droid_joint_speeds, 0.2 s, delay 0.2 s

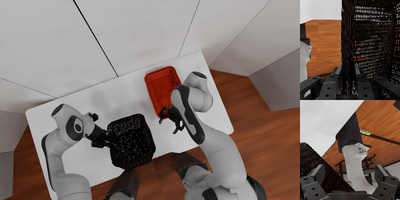R joints 12 -6 -19 -129 30 82 1, 349 -160 308, -52 58 -63, -81 -57 14, 76. L joints 3 -1 -3 -120 -25 76 -52, 360 131 321, -63 -41 -66, 28 -91 30, 16. Camera 360 -69 1510, 12 -4 -99, -32 -95 0

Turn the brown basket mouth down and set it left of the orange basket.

[-0.02, 0.68, 0.26, 0.54, 0.38, -0.59, -0.35, 0.35, 0.08, 0.58, 0.06, 0.37, -0.05, -0.62, -0.22, 1.00]
